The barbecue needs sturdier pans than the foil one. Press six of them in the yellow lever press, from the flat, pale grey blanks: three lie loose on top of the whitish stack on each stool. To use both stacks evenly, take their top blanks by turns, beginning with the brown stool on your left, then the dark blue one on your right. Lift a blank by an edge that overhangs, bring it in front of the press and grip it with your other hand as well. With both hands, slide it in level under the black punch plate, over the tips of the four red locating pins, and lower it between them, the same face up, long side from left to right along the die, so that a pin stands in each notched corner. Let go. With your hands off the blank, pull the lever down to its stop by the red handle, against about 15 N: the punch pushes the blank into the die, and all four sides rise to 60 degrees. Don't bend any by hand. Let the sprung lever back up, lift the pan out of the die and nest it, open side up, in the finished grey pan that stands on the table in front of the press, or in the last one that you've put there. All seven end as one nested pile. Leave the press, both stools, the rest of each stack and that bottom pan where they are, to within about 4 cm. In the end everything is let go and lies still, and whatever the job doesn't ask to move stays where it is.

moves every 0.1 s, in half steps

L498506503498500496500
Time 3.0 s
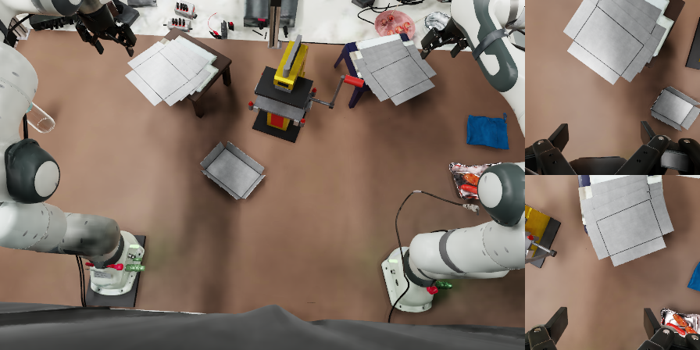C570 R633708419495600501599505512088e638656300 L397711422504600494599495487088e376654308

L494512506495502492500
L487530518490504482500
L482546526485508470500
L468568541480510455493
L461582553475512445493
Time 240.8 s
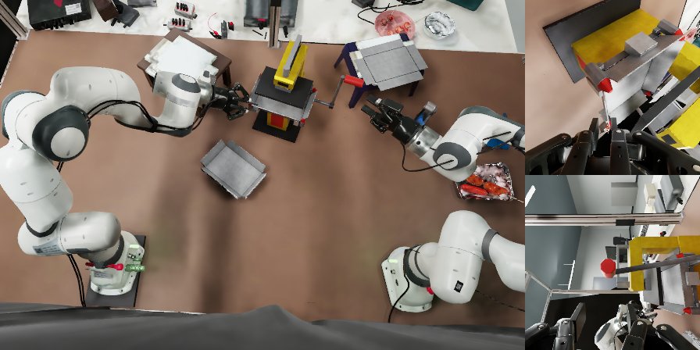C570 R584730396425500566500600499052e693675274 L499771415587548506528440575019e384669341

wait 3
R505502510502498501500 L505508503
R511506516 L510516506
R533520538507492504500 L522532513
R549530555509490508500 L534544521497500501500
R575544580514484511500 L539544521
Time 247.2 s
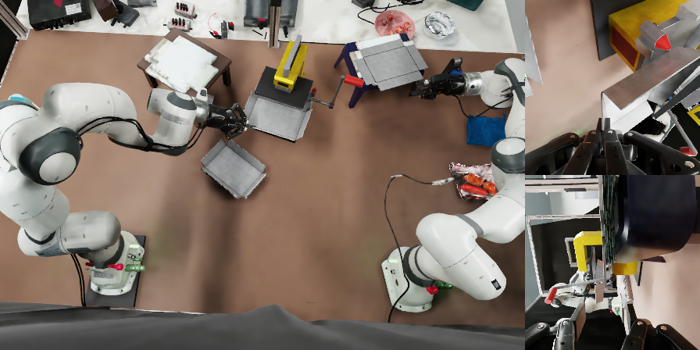C570 R651781442400507493507600497052e691735340 L497770394587549501528448581003e385661327

R477498549509510517500 L421502391506506506497
R477490549506512513500 L412510405506510506497
R478490548505512510500 L394526427504518505497
R481494547505512510500e478514517 L382536443502522504497
R484498537504510509485 L373546451501528503497
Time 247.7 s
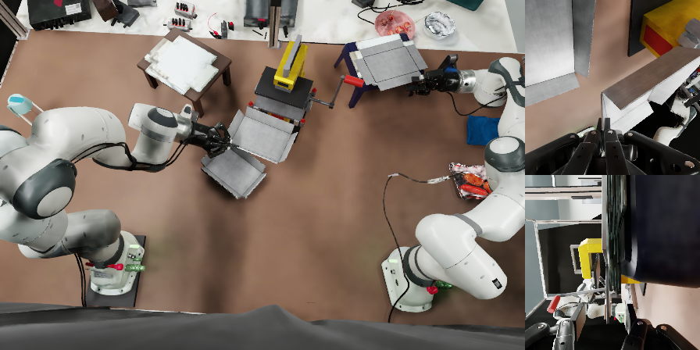C570 R646780448400502496502600498050e688738342 L480775376585552493536450579003e386655309

R490502529503508507485 L369552454498532503497
R495504523504506505476 L378552455499532502497
R499502521505506503485 L391550456497532501497
R500502519505506503478 L414542460498528499497
R500502519505506503485 L432536466497526498497
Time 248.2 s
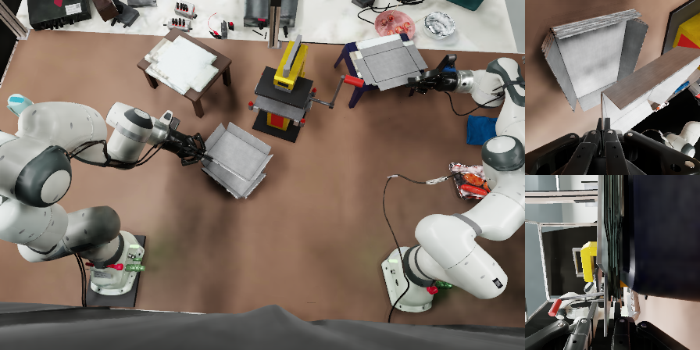C570 R646780449400500498500600499018e687738343 L459784369581554478550454573003e382655312

R498502515503504502485 L454526475499520497497
R497502510502502501492 L469518481499516497497
R496502507501502503488 L484508488500512496497
R497500505501502503494 L492502490500510496497
R499498502501502503495 L497500493503508495497
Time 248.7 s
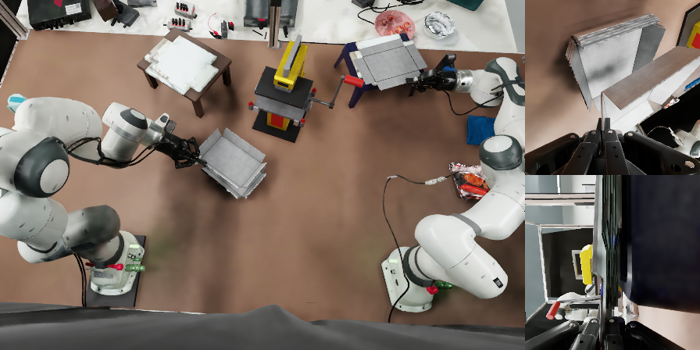C570 R645781451400501499501600500003e686739344 L454788367579555473554456571003e380656315

L498498496503508495497
Re496498502 L498498496502508497497
Re496498502 L498498496502508497497
L498500499500506496497
R499496495
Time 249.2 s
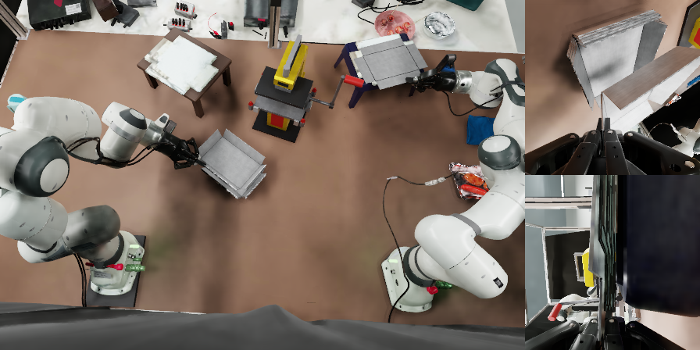C570 R645781452400499501499600500003e686739344 L453787366579554472556454569003e380656315

R499496495 L502500504
R499496495 L504498505
R499496495 L505498503
R500498493
R500498493
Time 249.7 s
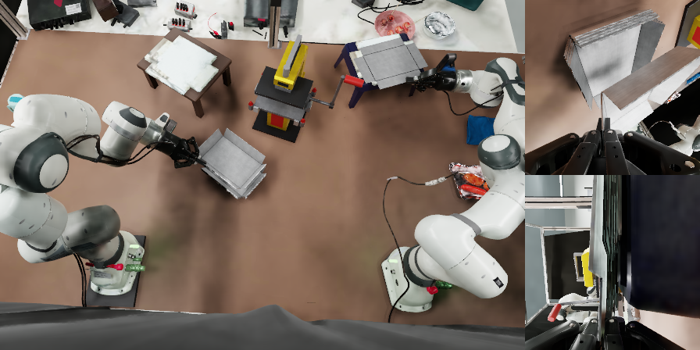C570 R645780452400500501500600500003e686738344 L453787366580553471556454569003e379656317

R500500493
R500500493
R500500493
R499500495
hold
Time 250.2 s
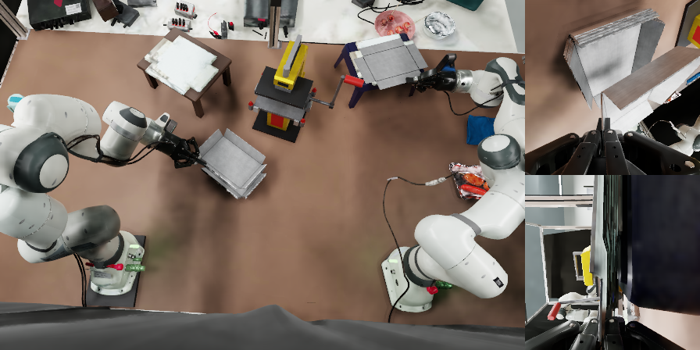C570 R645780451400500500500600500003e686738344 L454787366580553471556454569003e379656317

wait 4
R503490495 L498512499
R505482491501500503497 L499522497501498503497
R508466479502500504497 L502548497
R510450471506500506497 L503572495503498502497
R506448452506502506497 L505580496
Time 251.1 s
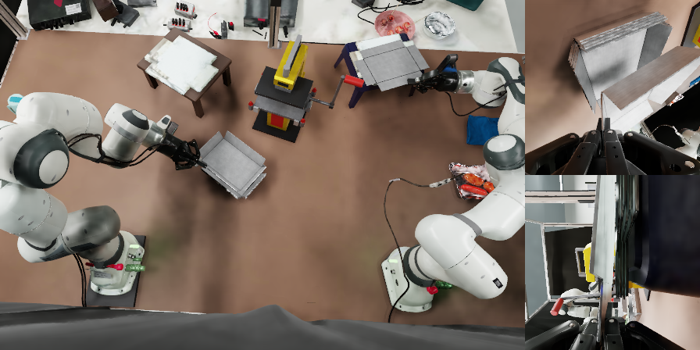C570 R646778448400499498499600501003e689733342 L454792365579554470557454568003e378657321

R498452438506502506497 L507576497
R483464408504504505497 L508566502
R470476384 L510556511
R456480357 L511548513505496499497
R447482335 L511542513505496499497
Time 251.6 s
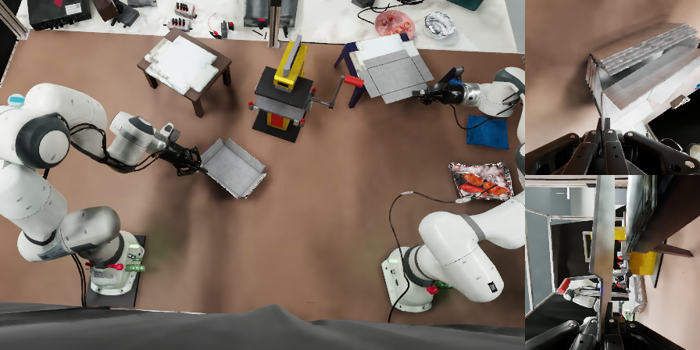C570 R645774429400496498495600503003e698717329 L453802364579554470557455568003e375662331

R440482321 L511530513504496500497
R433482313e496342390 L510520511
R429484315501504494497e478348398 L509514512503496499514
R432484322502504492497 L507510511504496500511
R433486329502504489497 L505510510504496500511
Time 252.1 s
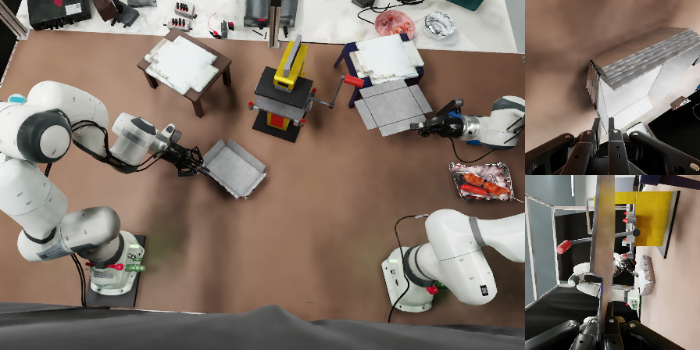C570 R637773393400492498492600502003e701695310 L454804364579554470557454568014e374664334

R432486333504504489497 L505512508
R415486343504504489497 L497506498
R399486353504504489497 L490496489
R372488371504504489497e390386466 L481480477
R352492385506502487497e377392484 L471466466
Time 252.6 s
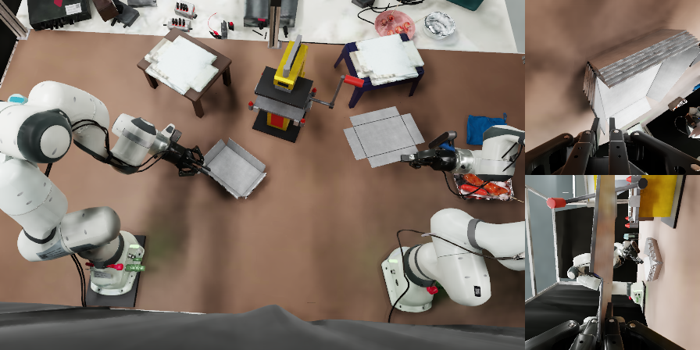C570 R622771363400491502491600501003e691677298 L454804365579554472556453568014e375663333

R331496412507502485497 L471446466496500507500
R319500433507500485497 L474428470492500509500
R312502455507500485497 L486422477493500512500
R309504472506498487497 L493424477497502512500
R309504483507498488497 L511432474511506509500
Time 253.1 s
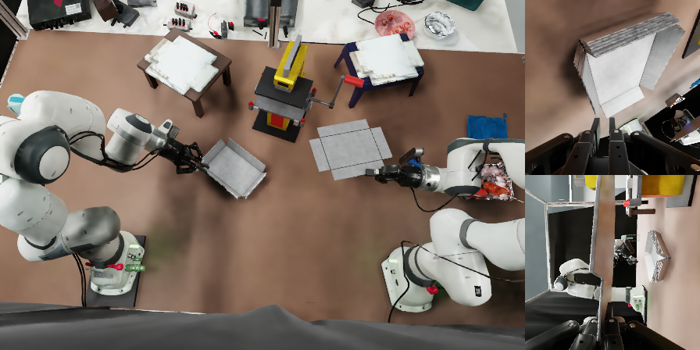C570 R589771351401494508494600500003e674665301 L455793364579554471557454568014e379658321

R305502490508496491497e420482555 L527440474524508503500
R303496493509496493497e438498563 L553434474539510493508
R301492497509496496497 L575428473554512488507
R301486501510498499497 L591414469565508478529
R300476510510502503497 L597404467572504473523
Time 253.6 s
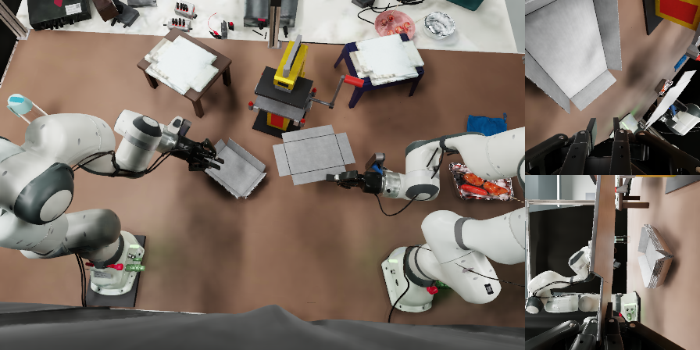C570 R556775348401502512502600500003e661664312 L471779362584551483553431550029e386654302

R313468523509510508497 L590398463573498472527
R325462535507514511497 L581394462571492471518
R337460549507522511497e485566606 L563400461564488475509
R344462558504528512497e474570606 L548408463557486478500
R359464560504530512497 L530426469548486487500e483534354
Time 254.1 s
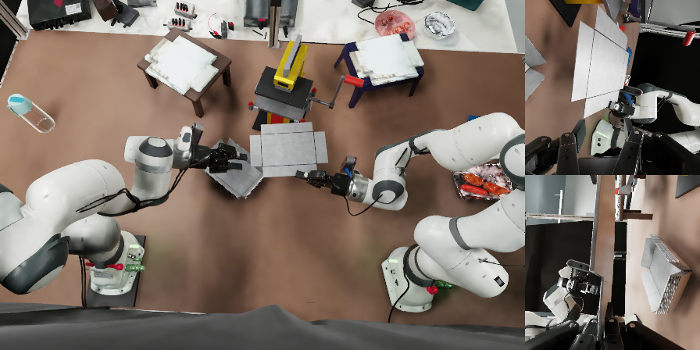C570 R532775353404502528503600503003e655671325 L491758356594534505532407519052e388656276

R369468554503526511497 L517442475539486493500e478534377
R392466544503520511497 L503462483529488499500
R410462537503514514497 L496478491521490501500
R431458529502506515497 L488496497512492503500
R445456525502502515497 L483508501507494504500
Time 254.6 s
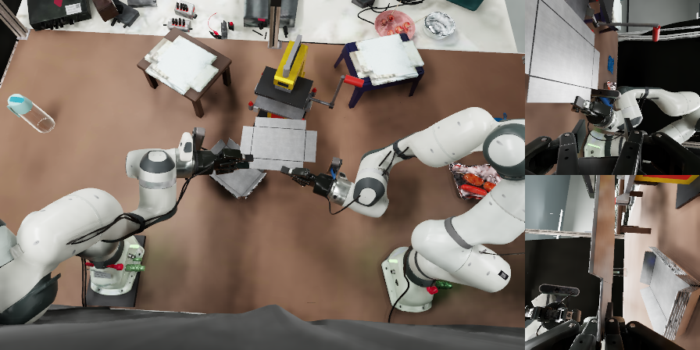C570 R521777357408504539505600503003e650676334 L496749353595527514527404506052e385659263

R452454522502500515497 L480514502504496505500
R454454522502500515497 L482516503501496505500
R454454522502500515497 L483516501501496505500
R454454522502500515497 L483516501501496505500
R459458517502500513497 L486514501
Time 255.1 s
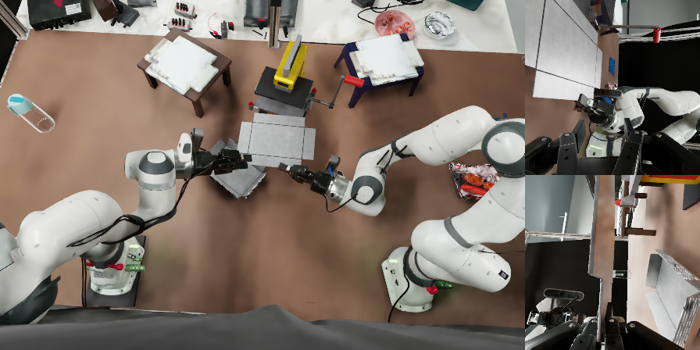C570 R519774360409500540502600504003e650678336 L494750353595529516528404505052e385660262

R469470505501498510497 L490508501
R481482493 L495504501
R492492490
R501496491
R503498495 L501498505
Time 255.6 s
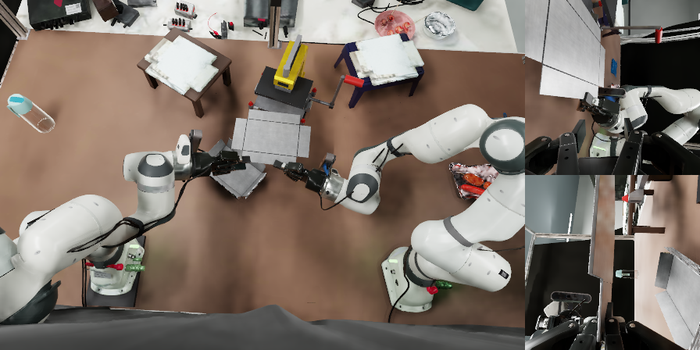C570 R515771360408497540498600503003e650680338 L493751353594530517529404504052e385661260

R505498496 L502500504
R505500496
R507500497
R507500497 L504498500
R507500497 L504498500
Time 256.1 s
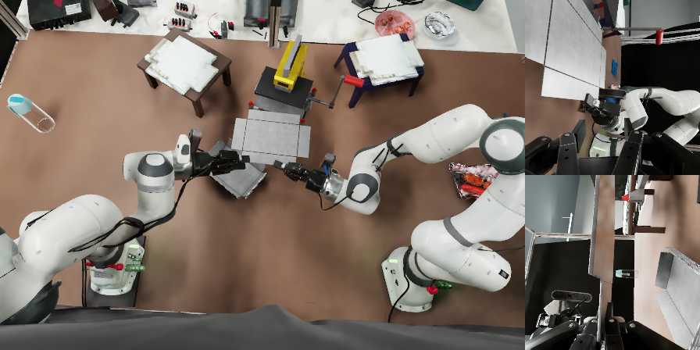C570 R515771360408497540498600504003e650680338 L493752353594530517529405505052e386661260

R505500499 L504498500
R505498499 L504498500
R504498500 L503498499
R504498500
hold
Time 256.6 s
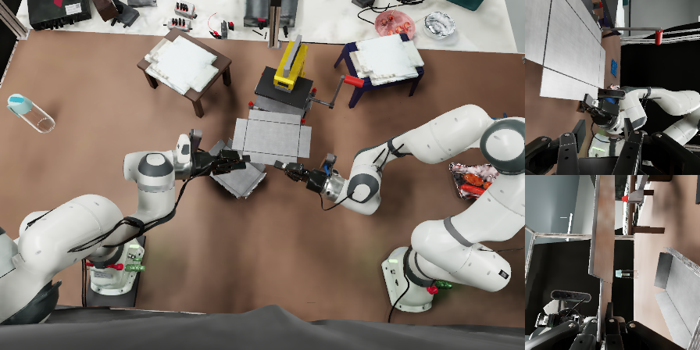C570 R515772360408497540498600504003e650680338 L493751353594530517529404505052e386661260

hold
hold
hold
hold
hold
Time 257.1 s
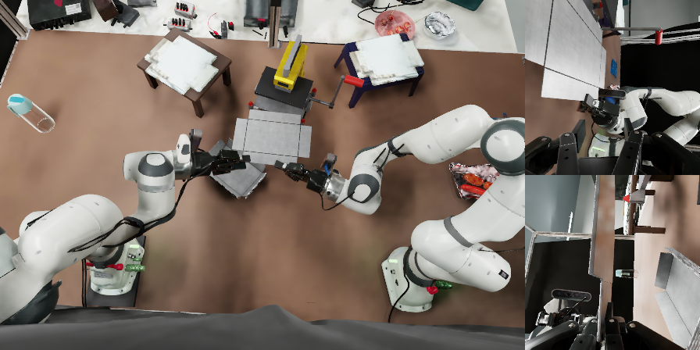C570 R516771360408497540499600505003e650680337 L493751353594530517529404505052e386661260

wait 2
L503508499500500496500
L504516500501500491500
L512540503504500481500
L516564505507498474500
L516586508509496466500
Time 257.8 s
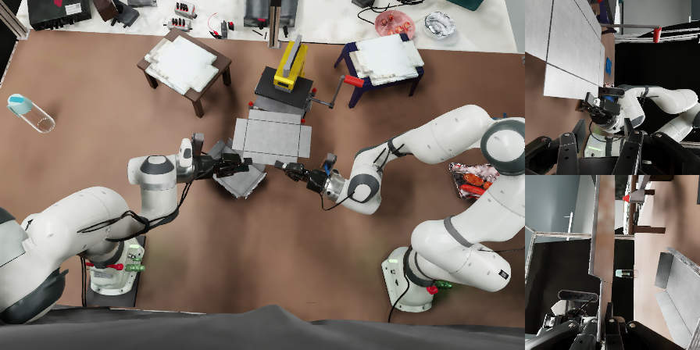C570 R516771360408497540498600504003e650680337 L495756352596522516522402504052e389659270

L519598511509494461500
Re510508506 L520588517507492462500
Re512510507 L523574523503488464500e452538875
L531556530499486471500
L534550530495488481500
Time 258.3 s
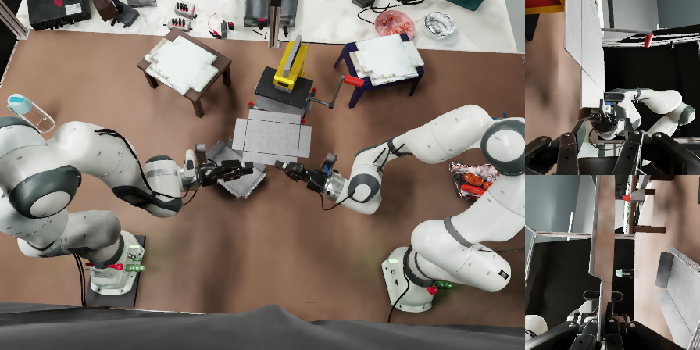C570 R516771360408497539498600504003e650680337 L497767355598504519505400499052e389656311

L533538534497488489500
L532522536500490496500
L527512528503494499500
R498504499 L522512522505494503500
R498504499e518518513 L514516511506496506486
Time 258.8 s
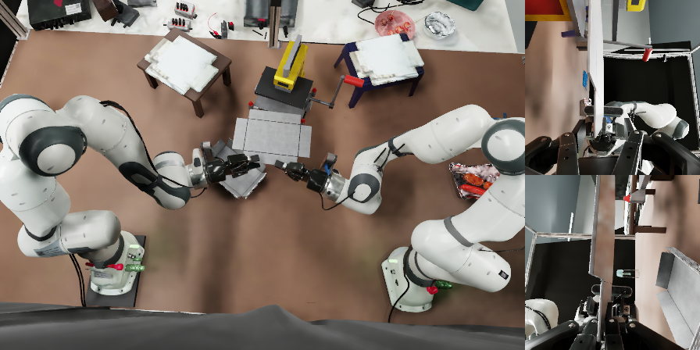C570 R516771360408496539498600504003e651680338 L503769363597498526497400502050e385664333

R498504499e517518510 L508520502505498508486
L505520496505498508476
L504522493505500508486
L504520493505500508477e501506510
R496500502 L504520493505500508485
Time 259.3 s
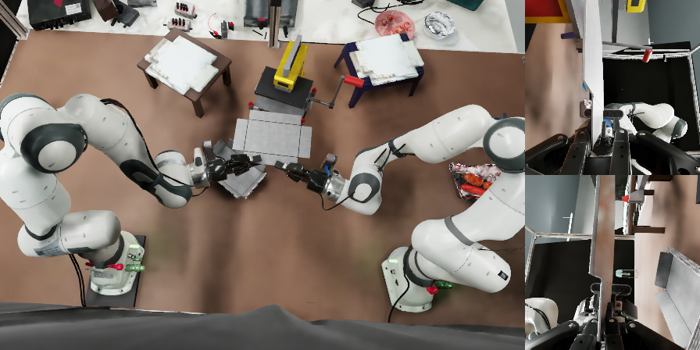C570 R516771360408497540498600504003e654683339 L503770363597498526498400501022e385664335

L504516493503500507481
L505510496501500505487
Re506504501 L503506499501498503488
Re508506502 L502502501500498500494e493504508
L501500503500498500494
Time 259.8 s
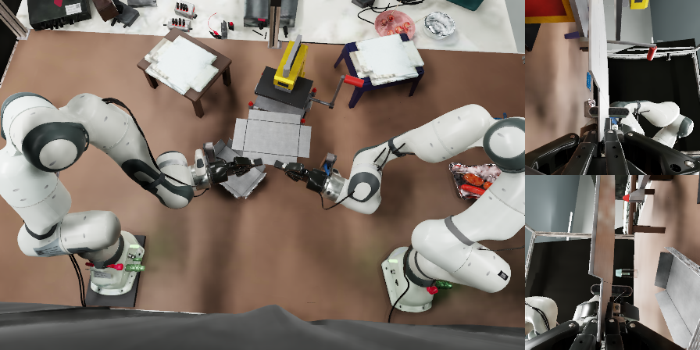C570 R515771360408497539498600504003e654683339 L504771363597500526500400500003e385665336

hold
R501498510 L501498514500502500500
R501498522500504500497 L502498524
R504496551500508500497 L504496559500508500497
R506496579500512500497 L507496586498514499497
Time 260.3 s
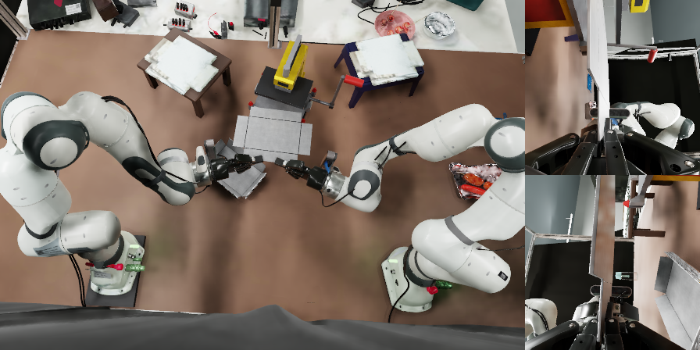C570 R516771364409497541499600505003e655684340 L505771367597501526501400499003e384666337

R509498606498516499497 L510496616497520498497
R510500623497520501497 L511500633497522498497
R510504630495520501497 L511504640494522499497
R510508630493522500497 L513508641494522499497
R509512620493520500497 L512512631492520498497
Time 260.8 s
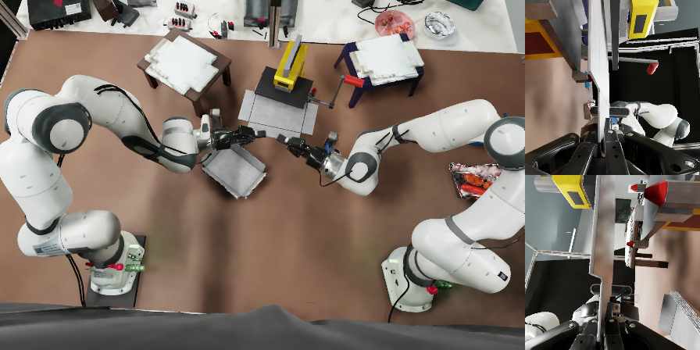C570 R519769386414496551499600508003e656686341 L508769390599500514500400497003e381673347

R507516612493520500497 L510516623493518500497
R506518602492518502497 L508518610493516500497
R506518595492516502497 L508520603493516500497
R504518575492514502497 L506518583493514500497
R503516558492512502497 L504516563495510501497
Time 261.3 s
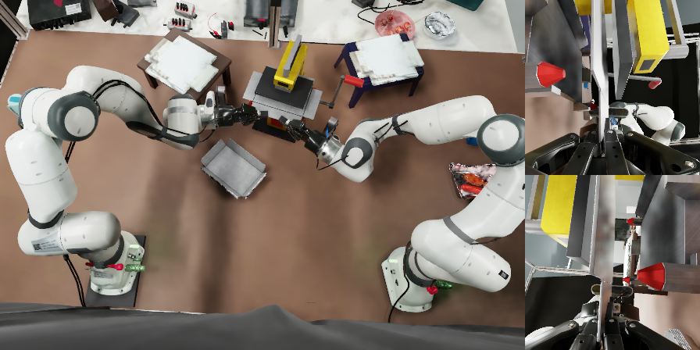C570 R520770404419495558500600508003e656690344 L510770409600499505499400498003e381682356

R499512532492508502497 L501514538495508501497e511522516
R498510515493504500497 L498512520493506503497
R495508504493504500497 L495508509495506504497
R493504500495502501497 L492506502496506502497
R492504498 L490504501496506502497
